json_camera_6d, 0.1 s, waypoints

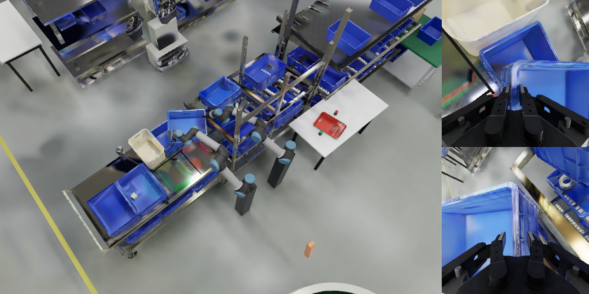R -170 -325 3515, -51 11 85, 86 14 50, 39. L -501 -108 3396, -32 10 94, -7 -99 8, 14. Camera 3835, 1 -45 -89
{"right": {"position": [-0.170, -0.325, 3.515], "rotation": [0.067, -0.983, 0.171, 0.855, 0.144, 0.498], "gripper": 0.039}, "left": {"position": [-0.501, -0.108, 3.396], "rotation": [-0.946, 0.039, -0.322, -0.069, -0.994, 0.083], "gripper": 0.014}}

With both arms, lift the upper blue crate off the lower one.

{"right": {"position": [-0.170, -0.326, 3.519], "rotation": [0.066, -0.983, 0.172, 0.855, 0.145, 0.498], "gripper": 0.035}, "left": {"position": [-0.500, -0.108, 3.397], "rotation": [-0.945, 0.052, -0.322, -0.084, -0.993, 0.086], "gripper": 0.000}}
